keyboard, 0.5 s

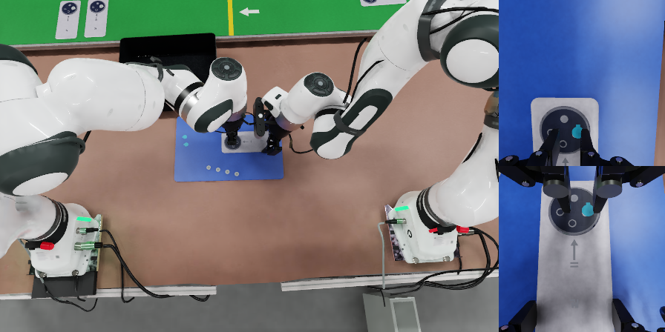R 51 1020 417, -34 94 -2, -5 0 100, 74. L -53 994 423, -1 100 -3, -3 3 100, 23. Camera 1029, 0 95 31, 100 0 0

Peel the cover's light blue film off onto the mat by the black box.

R> x13 L> a1 x1
